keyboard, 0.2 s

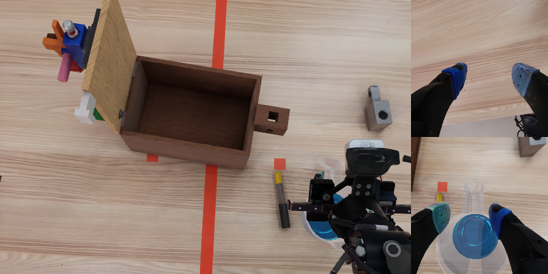R 193 708 115, 1 81 58, 100 1 -3, 42. L -313 616 152, 4 87 49, 94 13 -31, 48. Camera 819, 0 97 24, 100 0 0

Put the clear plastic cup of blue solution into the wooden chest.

R> d1 f12 w5
